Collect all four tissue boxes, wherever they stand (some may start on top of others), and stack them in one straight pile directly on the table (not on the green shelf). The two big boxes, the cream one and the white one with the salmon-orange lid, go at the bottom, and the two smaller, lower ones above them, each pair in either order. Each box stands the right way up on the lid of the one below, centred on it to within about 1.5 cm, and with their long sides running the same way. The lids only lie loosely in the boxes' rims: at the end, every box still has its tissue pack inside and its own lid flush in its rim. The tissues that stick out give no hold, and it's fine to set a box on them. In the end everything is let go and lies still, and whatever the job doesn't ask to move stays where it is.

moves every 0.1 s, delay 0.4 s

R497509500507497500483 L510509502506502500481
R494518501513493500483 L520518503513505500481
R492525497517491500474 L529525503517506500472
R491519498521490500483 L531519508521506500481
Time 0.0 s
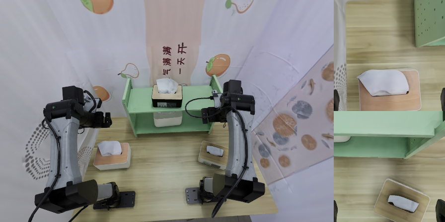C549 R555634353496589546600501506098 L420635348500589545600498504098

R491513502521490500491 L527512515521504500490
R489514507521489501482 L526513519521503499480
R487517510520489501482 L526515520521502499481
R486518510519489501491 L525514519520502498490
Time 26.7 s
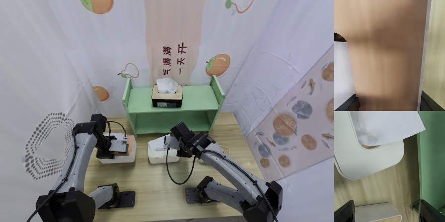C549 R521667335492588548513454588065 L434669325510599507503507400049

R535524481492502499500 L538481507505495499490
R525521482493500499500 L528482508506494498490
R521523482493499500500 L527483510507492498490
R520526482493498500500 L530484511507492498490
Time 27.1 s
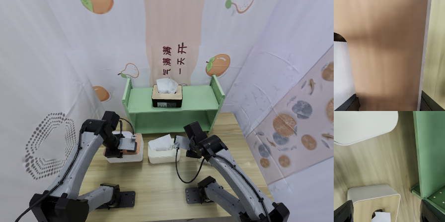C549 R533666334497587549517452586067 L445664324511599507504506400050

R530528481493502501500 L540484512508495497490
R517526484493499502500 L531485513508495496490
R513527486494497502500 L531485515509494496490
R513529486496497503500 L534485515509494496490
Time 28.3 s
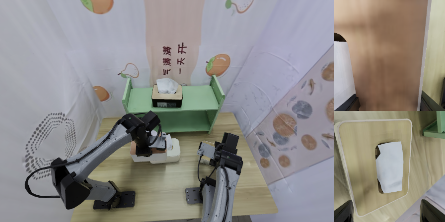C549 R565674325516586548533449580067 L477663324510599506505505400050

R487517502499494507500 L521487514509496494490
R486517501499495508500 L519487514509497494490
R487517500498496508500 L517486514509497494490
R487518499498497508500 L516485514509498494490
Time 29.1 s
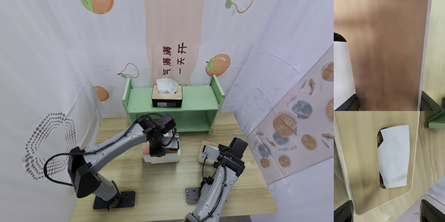C549 R569678324515586549531449580067 L491666325510599506507506400050

L509483513509498495490
L508483513509499495490
L508483513509499495490
L507483513508499495490
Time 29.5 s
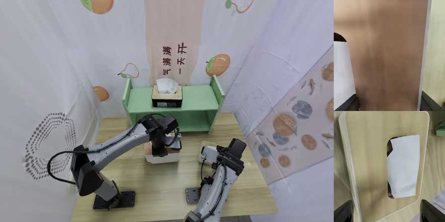C549 R567681324511587548531451581067 L494667326510599507507506400050

L507484512508499495490
L504489508506499496490
L501493504503499498490
L499495501
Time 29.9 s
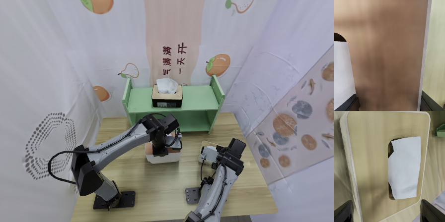C549 R567681324510587548532451581067 L494666327511599509507508401050

L499496500
L499496499
L499496499
L499497499
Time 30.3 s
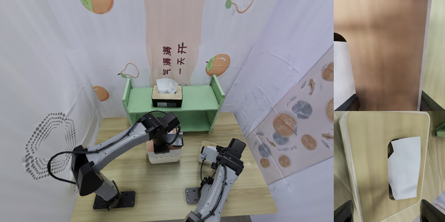C549 R567681324510587548532451581067 L496663329513598514508513401050

hold
hold
hold
hold
hold
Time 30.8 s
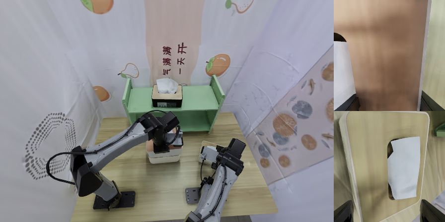C549 R567681324510587549532451581067 L496662329515598515509513401050

hold
R499507501494499505500 L497507501499500502490
R498515502488498509500 L494513502497500504490
R497521503483497513500 L494517501496501505490
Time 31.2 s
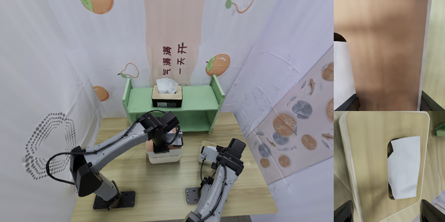C549 R567681324510587548532451581067 L496662329514598514509513401050

R497520504483497514500 L495522501495501507490
R499514506485498511500 L496522500495501507490
R499512508487497510500 L496521499495501507490
R498512507487497510500 L496519499495501506490
R499511506487498510500 L495516498496501505490
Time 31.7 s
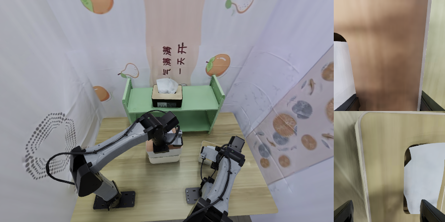C549 R565688323500594534535468588067 L495662329514598514509513401050

R499506504491499507500 L495516498496501505490
R499503502495499504500 L495516498496501505490
R498502499497500503460 L495516498496501505514
R498501499498500502460 L496512498497501504513
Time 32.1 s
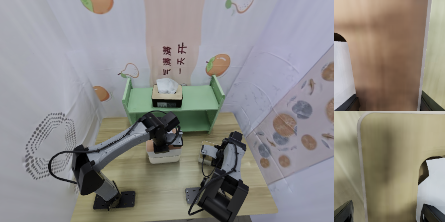C549 R565695325487598517535488593067 L496664330513598513509512401050

R496501496496500503460 L498505498498501501512
R496501496497500503460 L497504496
R496497496497500503460 L496500495499500500500
R496493496497500503460 L495496495500500499500
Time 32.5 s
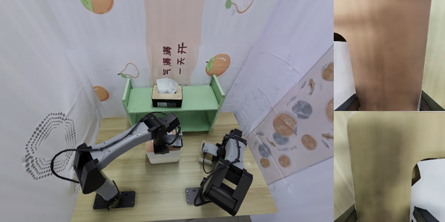C549 R566695327485598514534492594046 L495667330510599511508510401055

R496483496497500503490 L495486495502500496500
R496474496497500503490 L496476495505500493500
R496454500500499502490 L488465496507495490500
R496439503503498502490 L481459498509490489500
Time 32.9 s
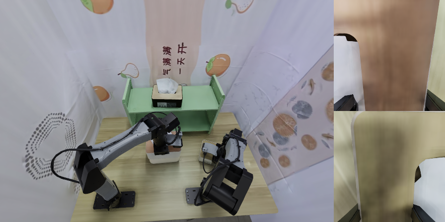C549 R566695327484598514534492594043 L495667330509599511507511401061

R491427506507496502490 L468455500510486489500
R484422506510493503490 L459455501510484489500
R472424507510491505490 L453458501510483490500
R462427509510490507490 L451460500509483491500
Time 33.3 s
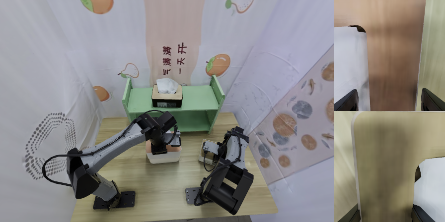C549 R566689326483598510534496594043 L493660329516597517509516402061

R451433512509490507490 L452462498509484492500
R445438514508492508490 L453462497510485492500
R445452511506494508490 L460463497510487492500
R449463508504497507490 L466464496510489493500
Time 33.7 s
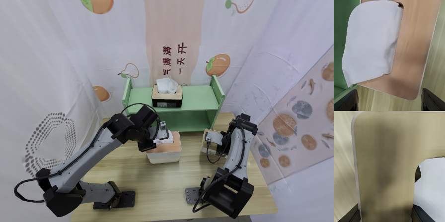C549 R564667331486597518528487595043 L480645331525591533527526407061

R454472506502499506490 L472467496509491494500
R468478506502502505490 L482477497506495496500
R470480507503502504490 L485480497506495496500
R468482506503501502490 L486480497507495496500
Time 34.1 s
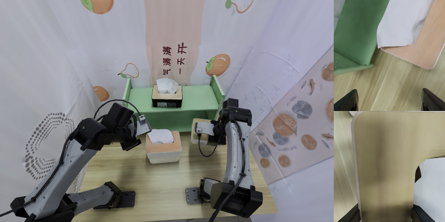C549 R548650335481595523514480597043 L465634331525584548545533417061

R459481506503499502490 L484476497509493495500
R468482506504500503490 L489478497508495495500
R470485504503502503490 L495484497505497496500
R468487503503501502490 L499491499503499498500
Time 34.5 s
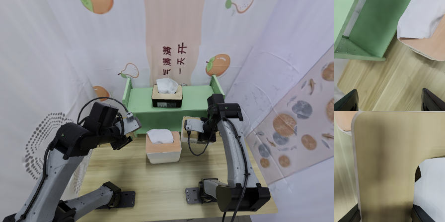C549 R536646335477595519511483598043 L457627330523580556554538425061

R459487502503498502490 L500493500
R466487503504499503490 L501495500
R468489504503501503490 L501495500
R467490503504501503490 L501495500
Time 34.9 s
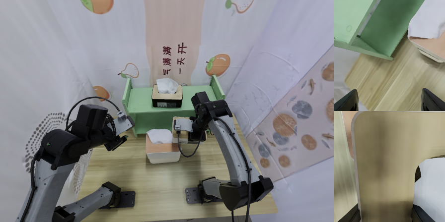C549 R525644334476596516506485599043 L454622329523575563559541430061

R463490503504499504490 L501496500
R464490502503498505490 L501497500
R471491506504500505490
R475491508504501505490
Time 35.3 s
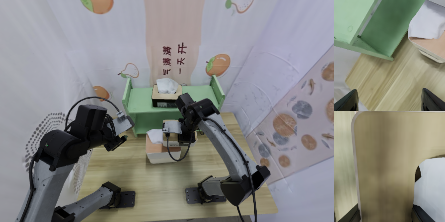C549 R514645331477597511500489599043 L454622329523574563559541430061

R478492508505500506490
R480491508505500506490
R482490508505500506490
R483491508504499506490
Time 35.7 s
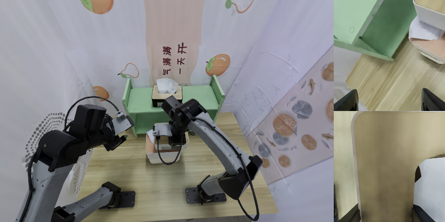C549 R504646329478597507495492600043 L454621329523573564559542431061

R483491508504499505490
R483490508504499506490
R482489507505499506490
R485488507505499507490
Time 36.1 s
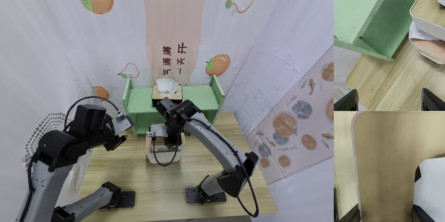C549 R501647328478597506495493600043 L454621329523573564559541431061

R488487508505500507490
R490487508505500506490
R491487508505500506490
R491487508505500506490
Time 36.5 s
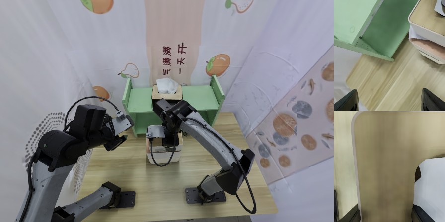C549 R498649328478598504493494600043 L454621329523573564559541431061

R491487508505500506490
R492489507505500506490
R494493505503500504490
R497496502
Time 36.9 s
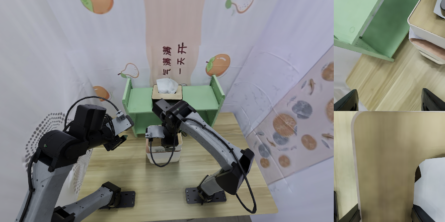C549 R497648328478597504493494600043 L454621329523573564559541431061

R499497500
R499498500
hold
hold
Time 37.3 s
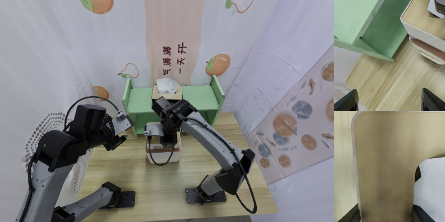C549 R496646330474596508494490599043 L454621329523573564560541431061

R501506496498501499490
R503513493496503497490
R503518493494503495490
R504522493493502493490
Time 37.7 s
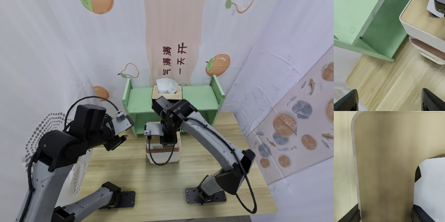C549 R495646330473596508494490599043 L454621329523573564560541431061

R504517495494501494490
R503515496495500495490
R504513496496500495490
R504512495496500496490
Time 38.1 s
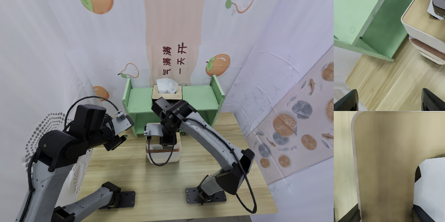C549 R495647329474596507496492600043 L454621329523573564560541431061

R504511495496500496490
R504511495496500496490
R504509496497500496518
R503507496498500497518
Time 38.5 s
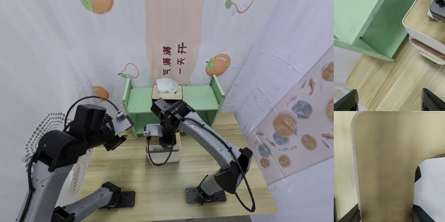C549 R495649329476597506496493600043 L454621329523573564560541431061

R503504497499500498517
R505504496
R506498497500501499500
R506493497502501501500
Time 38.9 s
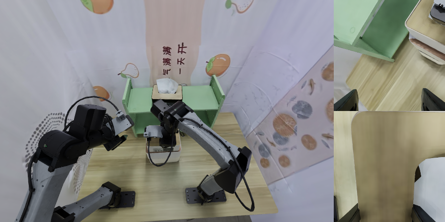C549 R495650329477597504496495600052 L454621329523573564560541431061

R508484497504501504500
R510475497507502506500
R509462507510501510500
R507452516512501512500
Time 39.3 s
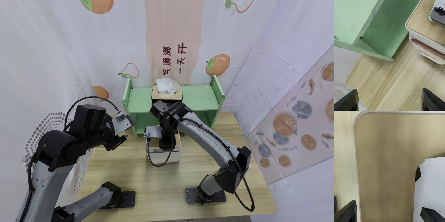C549 R495651328478597504496495600060 L454621329523573564560541431061

R508448533513501514508
R508451541512499513508
R509459548511497512508
R506465551510495511500
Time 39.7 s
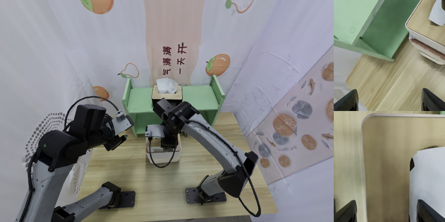C549 R496644329471595510498489599060 L454621329523573564560541431061

R505473546509494510505
R503474541509493510500
R502475536509493510500
R501475537509494510500
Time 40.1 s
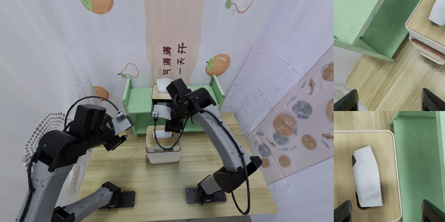C549 R500628344458587526506474596070 L454621329523573564560541431061

R501478537509495510500
R501482534508495509500
R500486528507496507500
R499488524507496507500
